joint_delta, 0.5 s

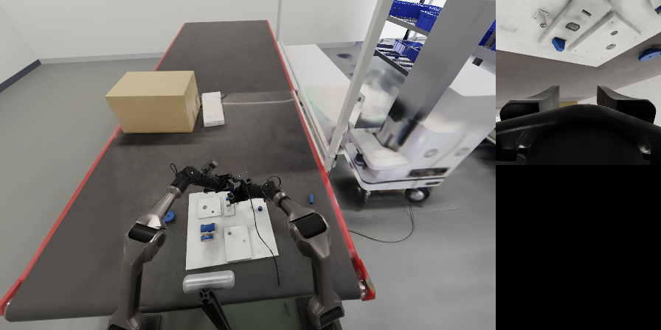R joints 17 121 -84 69 33 -75, 481 -33 124, 42 65 -63, -71 67 22, 43. L joints -21 133 -120 -41 59 -6, 484 -17 162, 23 -67 -70, 10 74 -67, 20. Camera -122 -68 925, 69 -4 -72, -8 -100 -2

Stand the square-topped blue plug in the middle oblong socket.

R534501468327419721501 L501499500500500499480
